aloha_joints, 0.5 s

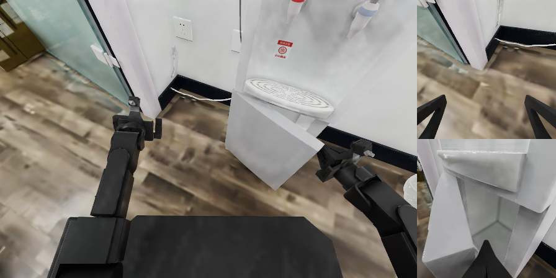R joints 17 24 -8 -97 -21 28 2, 478 -273 363, 90 40 -18, 41 -91 1, 0. L joints 5 -8 -1 86 -1 1 -34, 605 264 306, 84 9 -54, 1 -99 -15, 99. Torso joints 300. Base. Camera 220 27 827, 51 1 -86, 1 -100 -1
[0.094, -0.135, -0.012, 1.494, -0.019, 0.010, -0.599, 0.99, 0.293, 0.418, -0.135, -1.699, -0.368, 0.488, 0.038, 0.00, 0.300, 0.000, 0.000, 0.000]

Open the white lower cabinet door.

[0.094, -0.135, -0.012, 1.494, -0.019, 0.010, -0.599, 0.99, 0.397, 0.349, -0.101, -1.814, -0.290, 0.457, 0.034, 0.00, 0.300, 0.000, 0.000, 0.000]
